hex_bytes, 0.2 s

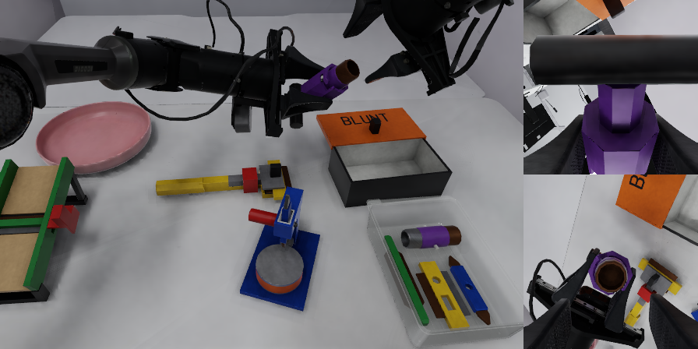R 127 177 415, -33 76 56, 40 65 -65, 54. L 87 257 468, 97 22 10, 2 -47 88, 42. Camera 427, 0 67 74, 100 0 0

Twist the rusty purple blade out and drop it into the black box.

8328038B081F7C87F7721800800800800800800FFF
